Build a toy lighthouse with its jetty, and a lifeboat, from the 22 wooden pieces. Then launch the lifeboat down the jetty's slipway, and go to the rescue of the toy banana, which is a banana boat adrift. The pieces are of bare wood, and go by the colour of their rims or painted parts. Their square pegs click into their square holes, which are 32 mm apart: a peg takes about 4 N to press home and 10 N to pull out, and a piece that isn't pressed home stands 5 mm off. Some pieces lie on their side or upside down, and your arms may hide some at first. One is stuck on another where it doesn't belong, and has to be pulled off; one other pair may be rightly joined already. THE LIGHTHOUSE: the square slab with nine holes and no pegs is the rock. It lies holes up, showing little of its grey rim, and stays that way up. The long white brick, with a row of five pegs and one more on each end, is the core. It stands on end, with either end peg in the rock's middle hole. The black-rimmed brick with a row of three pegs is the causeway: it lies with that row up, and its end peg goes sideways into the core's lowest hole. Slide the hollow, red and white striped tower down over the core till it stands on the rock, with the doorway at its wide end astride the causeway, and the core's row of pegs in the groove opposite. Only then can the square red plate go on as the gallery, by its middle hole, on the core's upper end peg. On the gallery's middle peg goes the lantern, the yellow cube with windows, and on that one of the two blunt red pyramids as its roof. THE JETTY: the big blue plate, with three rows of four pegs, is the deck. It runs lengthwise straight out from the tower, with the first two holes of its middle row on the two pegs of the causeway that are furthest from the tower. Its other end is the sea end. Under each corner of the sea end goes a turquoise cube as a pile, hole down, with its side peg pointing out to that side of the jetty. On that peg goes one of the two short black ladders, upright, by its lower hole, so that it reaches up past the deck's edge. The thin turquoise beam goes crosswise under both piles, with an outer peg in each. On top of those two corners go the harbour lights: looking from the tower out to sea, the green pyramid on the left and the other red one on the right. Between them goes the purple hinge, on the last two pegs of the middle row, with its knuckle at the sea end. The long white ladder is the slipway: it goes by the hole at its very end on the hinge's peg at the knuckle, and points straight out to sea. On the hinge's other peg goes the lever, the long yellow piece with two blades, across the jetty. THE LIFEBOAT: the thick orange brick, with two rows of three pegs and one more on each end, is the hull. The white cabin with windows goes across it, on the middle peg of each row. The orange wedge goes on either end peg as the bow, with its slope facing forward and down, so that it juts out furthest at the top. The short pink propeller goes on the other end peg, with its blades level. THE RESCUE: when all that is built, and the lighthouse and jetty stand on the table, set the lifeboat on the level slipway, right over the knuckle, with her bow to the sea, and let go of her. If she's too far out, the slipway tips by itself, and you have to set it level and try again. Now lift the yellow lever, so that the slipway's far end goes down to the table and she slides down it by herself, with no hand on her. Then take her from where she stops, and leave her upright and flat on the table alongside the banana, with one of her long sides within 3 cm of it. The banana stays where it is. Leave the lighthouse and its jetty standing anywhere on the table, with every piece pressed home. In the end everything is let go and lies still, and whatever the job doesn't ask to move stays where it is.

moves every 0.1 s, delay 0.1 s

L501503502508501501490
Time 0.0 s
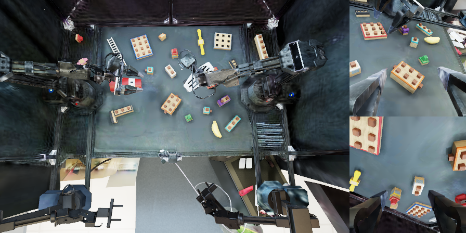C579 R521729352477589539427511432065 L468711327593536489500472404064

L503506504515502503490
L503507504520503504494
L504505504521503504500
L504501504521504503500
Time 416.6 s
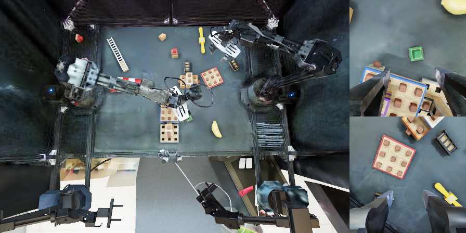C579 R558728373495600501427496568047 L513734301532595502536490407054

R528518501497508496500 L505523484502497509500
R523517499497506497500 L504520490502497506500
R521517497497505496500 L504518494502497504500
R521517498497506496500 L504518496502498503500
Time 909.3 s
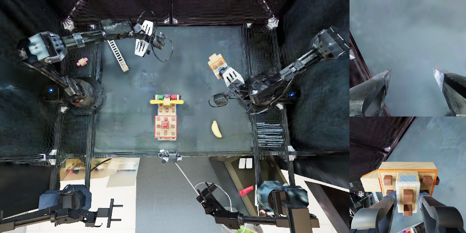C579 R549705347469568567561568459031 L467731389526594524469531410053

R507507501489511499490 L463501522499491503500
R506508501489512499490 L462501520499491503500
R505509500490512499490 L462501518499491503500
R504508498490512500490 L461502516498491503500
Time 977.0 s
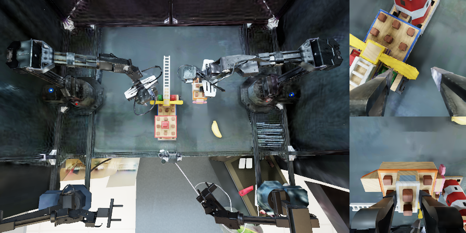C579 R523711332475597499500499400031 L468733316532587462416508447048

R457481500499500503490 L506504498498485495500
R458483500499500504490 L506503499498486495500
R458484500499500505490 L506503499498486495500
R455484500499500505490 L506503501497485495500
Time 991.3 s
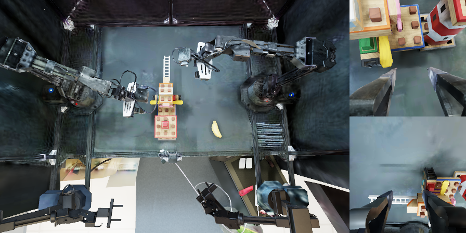C579 R523710350474597499502499400046 L465729306550586487491490401039

R519504508499501503500 L499490515504494503500
R513501506500500503500 L500491513503496502500
R506499504500500503500 L503495511503496501500
R501498503 L505498510503496501500
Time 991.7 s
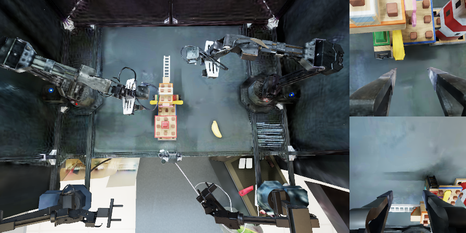C579 R529712352474597499502499400046 L464728310546588493495495400039

R498497502499500503500 L505502510503496501500
R497497503499501503500 L505503509502496501500
R497497502 L505504509502496502500
R496497502500500503500 L504504509502496502500
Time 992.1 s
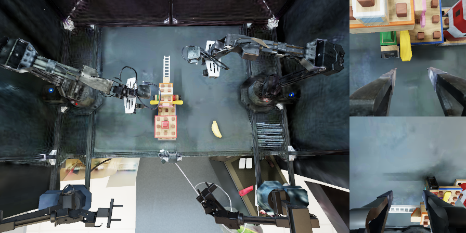C579 R530712352474597498502499400046 L465730312545589497498498400039

R497496502500501503500 L505502508501496501500
R497497501499501503500 L504500506
R497496501500500503500 L503498505
R497496501500500503500 L501499504
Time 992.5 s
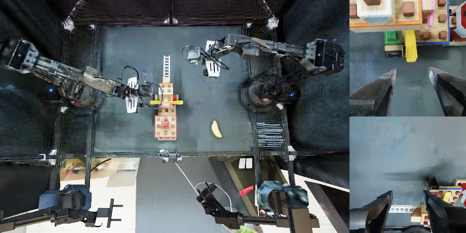C579 R530712352474597498502499400046 L466731314544590499500499400039

R497497501 L502499504
R497497501 L502498504
R496497502 L502498504
R497496502500501503500 L502498503
R496496502500500503500 L502498503
R496496502500500503500 L502497504
R496496501500500503500 L503497503
R496496502500500503500 L502498504
R497496501 L502498503
R496496501500500503500 L503497503
R496496502500501503500 L502497503
R496496502500501503500 L502498503
R496496501500500503500 L502498503
R496496501500500503500 L503497503
R497496501 L502497503
R496496501500500503500 L502498503
R497497501499500503500 L502498504
R496496501499500503500 L502498503
R497497502 L502497503
R498497501 L502497503
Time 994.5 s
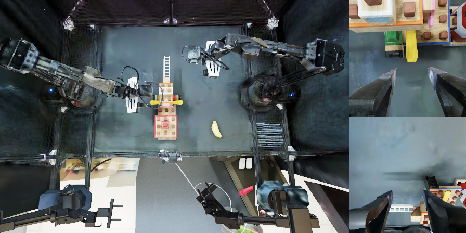C579 R529712352474596498502499400046 L466731314543590500500499400039

R498497502 L502498502
R497498502 L502498503
R498497502 L502497503
R498497502 L502497503
R498498502 L503497503
R497497502 L502498503
R497497502 L503497502
R498498501 L502497502
R498497501 L502497502
R498497502 L502497503
R497498502 L502497503
R498497502 L503497503
R497497502 L502497504
R498497501 L508503502
R497497501 L514509501499500499500
R498498502 L516516502
R498498502 L514521504500498500500
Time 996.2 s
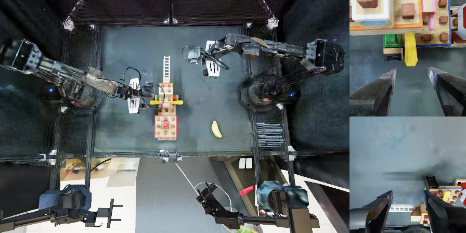C579 R529712352474596498502499400047 L469734313544590499499499400039

R498498501 L511518504
R498497501 L508517503
R497497502 L505510503
R498498502 L501505503
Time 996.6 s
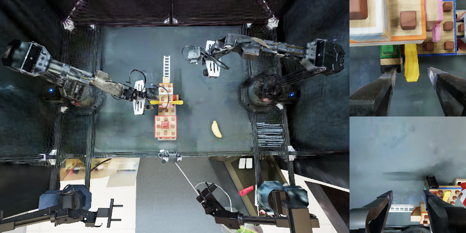C579 R529712352474596498502499400047 L472740313544590499499499400039

R497497501 L500502505500498500471
R498497502 L500501504499498500471
R498497502 L499502505500499500483
R498498501 L499501504499498500494
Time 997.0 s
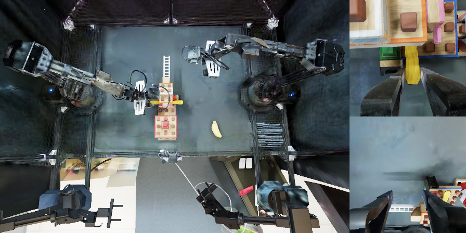C579 R529712352474596498502499400047 L472740313544590499500499400016

R498498502 L499501504499498500494
R498497502 L498502504500498501494
R498498501 L499498505494499500490
R498497502 L499493505489500499490
R498497501 L498492507484498500490
R497497501 L498491507481497500490
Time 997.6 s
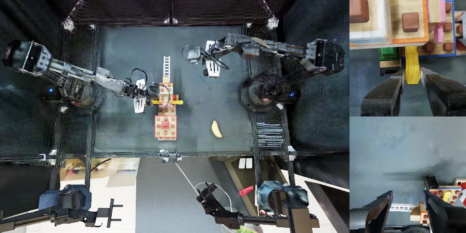C579 R529712352474596498502499400047 L472739313543590490498490401016

R497497502 L498493507479497500490
R498498501 L498496507479497501490
R498498502 L497496508478497502490
R497497502 L497496509478497502490
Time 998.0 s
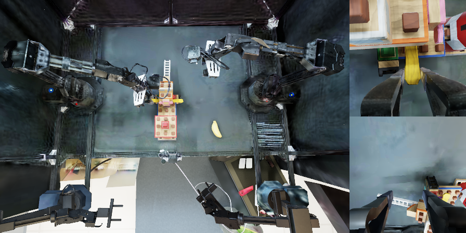C579 R529712352474596498502499400047 L472735314543585469498467406016

R497497502 L498497509480497502490
R497497501 L496498508482497502490
R498497502 L497498507485497502490
R498497501 L497499506487497502490
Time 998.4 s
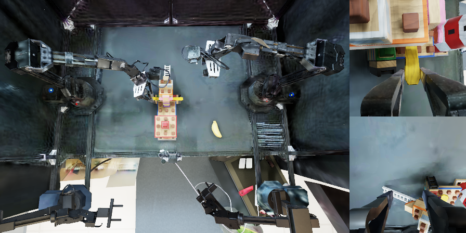C579 R529712352474596498502499400047 L472732314543577452499448415016

R498498501 L497501505492498502490
R498497502 L496502504495498502490
R498497501 L497502503497499501490
R498498501 L497502504
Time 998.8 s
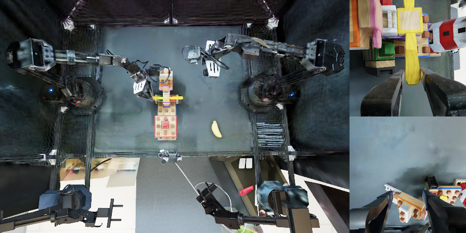C579 R529712352474596498502499400047 L472731315543574448499443418016

R498497502 L497501504
R498497501 L497502504
R498498502 L497502503
R497497502 L498501503
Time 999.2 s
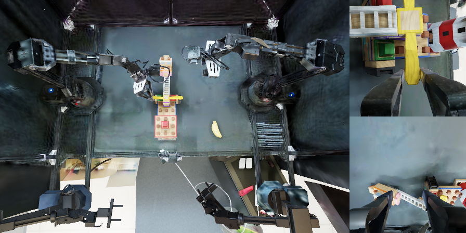C579 R529712352474596498502499400047 L472731315543574448499442418016

R498497502 L497502504
R498497502 L497503504
R497497502 L497502504
R498497501 L497502504
R498497501 L497502503
R498498502 L497502503
R498498501 L497502504
R497497502 L497502503
R497497502 L497502503
R498497501 L497502502
R498497502 L497502503
R497497501 L497502503
R498498502 L497502502
R497497502 L497502503
R498497502 L497502504
R498497501 L497502502
R498497501 L497502503
R484499507496501501507 L497502503499498501521
R470500513493502500507 L498502503499498501522
R460501518490503499500 L498501504499498501516
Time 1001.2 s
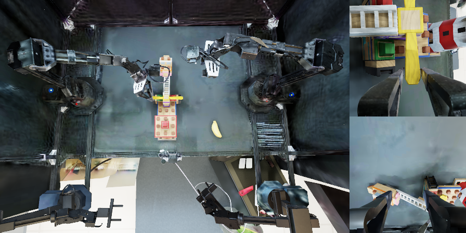C579 R526713353475597495502495400053 L472732315543574448499442418034

R469499513492502500500 L498501502
R470500514492501501500 L498500501
R466500518491500502500 L498500501
R462502522490501502500 L497501501
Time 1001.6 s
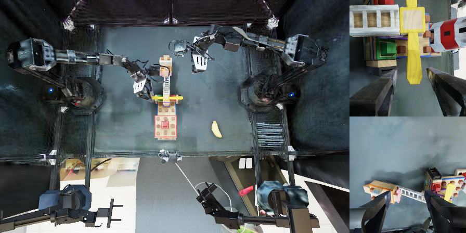C579 R515715357478596485501485401053 L472732315543574448500443418036

R463505525489502503500 L498500502
R464506525489501504500 L497500501
R465507526489501504500 L497500502
R466506528490501505500 L498497503
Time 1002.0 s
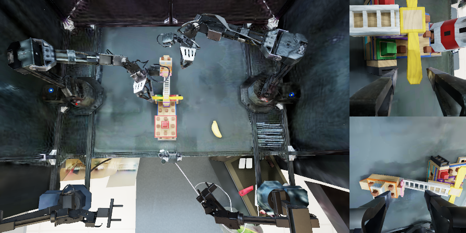C579 R504720365478594473499472404053 L472732315543574448500443418036

R468508530490501505500 L496493503499499501500
R470509530490501505500 L497491505500499500500
R472514526491501506500 L497485507
R474520521493501507500 L498481508
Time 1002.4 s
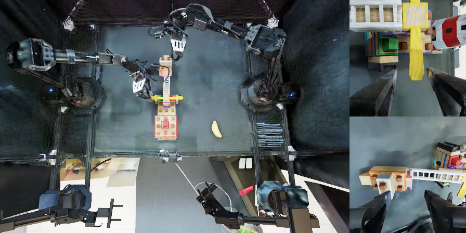C579 R495726373476589462499460408053 L470731316541575448501443418036

R477518514495501506500 L499481509500499497500
R484505510497501506500 L497482509
R490495506499501505500 L495481510
R494491506500500505500 L491478513
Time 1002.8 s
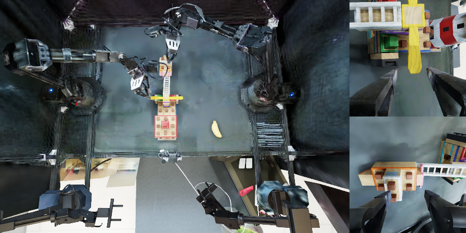C579 R490733375475587457499455411053 L469728319542575449500443418036

R495490506501501504500 L488474515
R495490505501501504500 L482486518505495502500
R495489506501501504500 L477500519509492506500
R496489504501500504500 L475511520513491507500
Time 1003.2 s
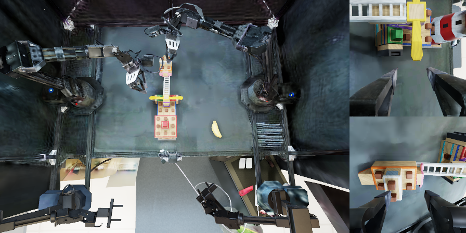C579 R490733375474586457499455411053 L464724325542579455506448415036

R496490505501500504500 L475516521515490506500
R496489505501501504500 L477515522516490504524
R496490504501500504500 L479513522516490503524
R495490505501501504500 L481510523516490501514
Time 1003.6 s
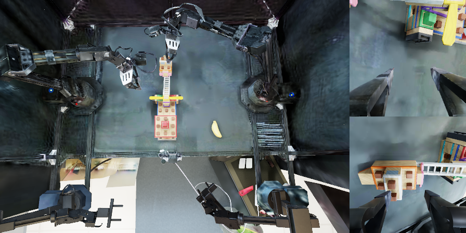C579 R490733375474586457499455411053 L456730333540588476521466408058

R496490505501501504500 L483508525517490499500
R496490505501501504500 L486504525517490496500
R496490505501501504500 L487502524517491494500
R496489505501501504500 L490498522516493491500
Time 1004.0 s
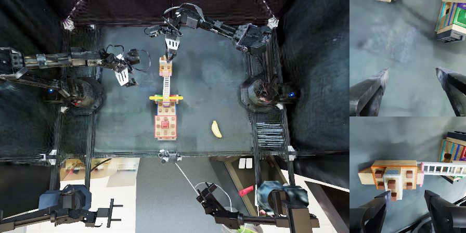C579 R490733375474586457499455410053 L452733343545590500532484407060

R496489504501500504500 L492495520516494489500
R496490504501500503500 L495492517514496487500
R496490504500500504500 L497490513514498486500
R496490505501501504500 L499488507512500485500
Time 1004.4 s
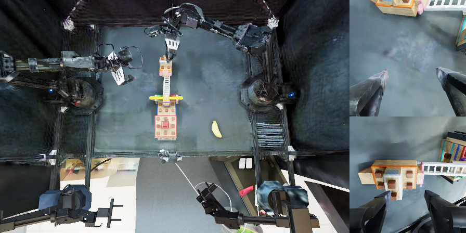C579 R490733375474586457500455411053 L452731350557580519537495407060

R497490505501501504500 L500487501511502484500
R497490504501501503500 L500488495508505484500
R497490503501500503500 L500490491507507485500
R497490503501500503500 L499495492505506490500
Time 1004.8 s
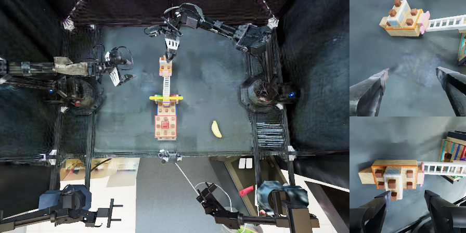C579 R490733376474587457500456410053 L453726351572564525534499406060

R497489504501501504500 L499496491503505493500
R496489504501501504500 L498500491501505496500
R496490504501501504500 L498500490501505496500
R497490504500501503500 L498501491500504496500
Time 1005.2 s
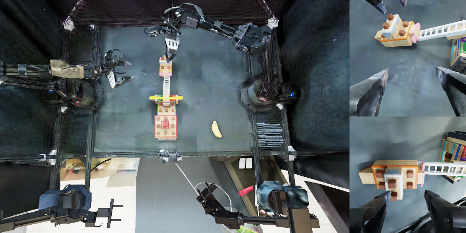C579 R489733376474587457500456410053 L454724348579557522527499404060

R497489504500501504500 L498501492500504496500
R497490504500500504500 L499501491500504496500
R497490504500501503500 L499503494500503498500
R497491504501501503500 L499503497
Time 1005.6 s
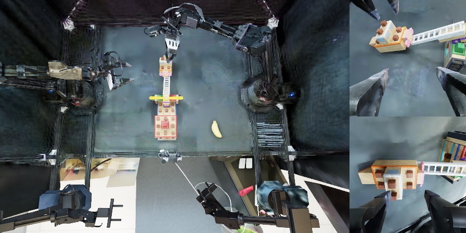C579 R490733375474586457500455411053 L454723345583552519523499403060

R496490504501501504500 L499504498
R496490505501501504500 L498506499
R497491504501501503500 L499504499
R497490504501501503500 L499504500
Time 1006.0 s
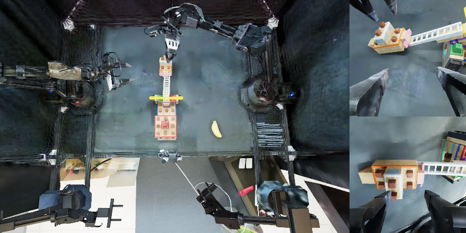C579 R489733376474587457500456410053 L454723345583552518523498403060

R497489504501500504500 L499505500
R497490504500501503500 L499504499
R497490504500501503500 L499505499
R496489503501501504500 L499505500
R496490504501501504500 L499505500
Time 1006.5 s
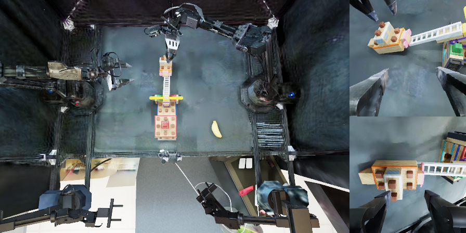C579 R490733376474587457500456410053 L454723345583552518522499403060

R496489504501501504500 L499506500
R497489504500501503500 L499505500
R496489503500500504500 L498505500
R496490503501501504500 L498506499
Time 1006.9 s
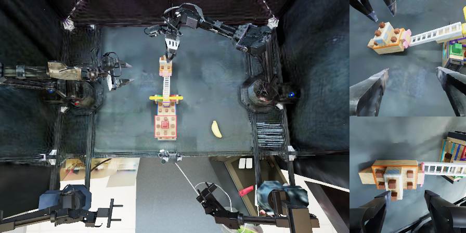C579 R490733375474587457500455410053 L454722345584552518522498403060

R495489504501501504500 L499505499
R496489504501501504500 L499505500
R497490503501500503500 L499505500
R497489503500500504500 L499505499
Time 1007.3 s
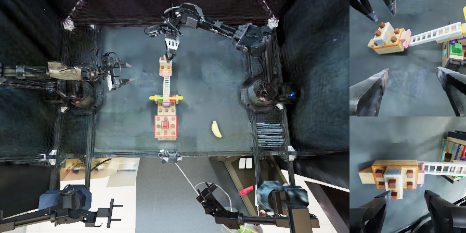C579 R489733376474587457500456410053 L454722345584552518522498403060

R495495512500501503500 L499505500
R494499519500501503500 L499505500
R493507517500502503500 L499506500
R493510509501501503500 L499505500
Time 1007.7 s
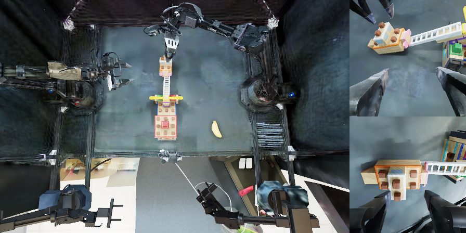C579 R489736379474586457498455411053 L454722345584552518522499402060

R492510501501500503500 L499504500
R493509498500500503500 L499505500
R494506497500500503500 L499505500
R495502496 L499505500
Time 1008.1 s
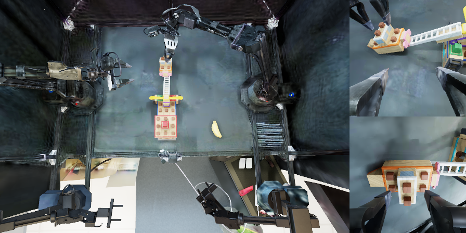C579 R488741380473587458498455411053 L454722345584552518522499402060

R495500495500499503500 L499505500
R494500495500499503500 L499506500
R494501495 L499505500
R494502495 L499505500
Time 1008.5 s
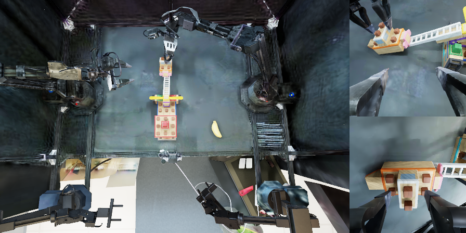C579 R487744378473587458498456410053 L454722345584552518522499402060

R494501495 L499505499
R495499495 L499505500
R497496497 L499505500
R496495498 L499505500
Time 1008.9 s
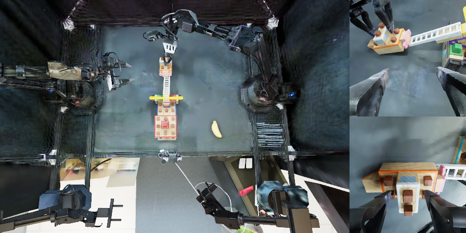C579 R486746377474587458498456410053 L454722345584552518522498402060

R496494500500500503466 L498506500
R496493498500500503466 L499505500
R496492498500500503478 L499505500
R497493500500500503489 L499505500
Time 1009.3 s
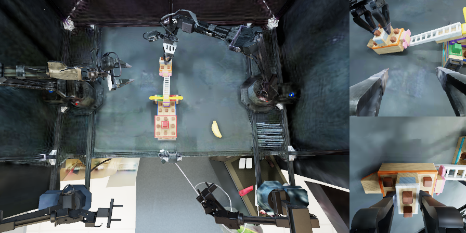C579 R486746377474586457498455411031 L454722345584552518522498402060

R497493500500500503489 L498505500
R496493499500500503489 L499505500
R495493499500500503490 L499506501
R497493499 L499505500
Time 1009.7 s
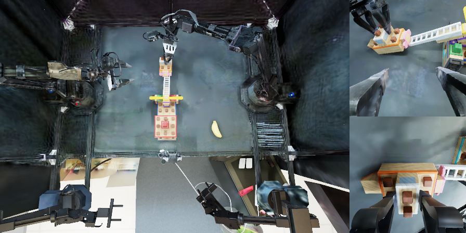C579 R486746377474586457498455411031 L454722345584552518522498403060

R496493500500500503490 L499505499
R496493499500499503490 L499506499
R496493499 L499505501
R496493499500500503490 L499505500
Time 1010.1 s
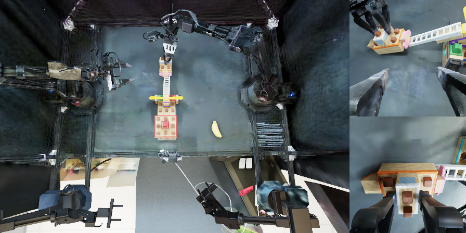C579 R486746377474586457498455411031 L454722345584552518522499402060

R496493499 L499505500
R496493498 L499505499
R497493500 L499505499
R497493498 L499504500
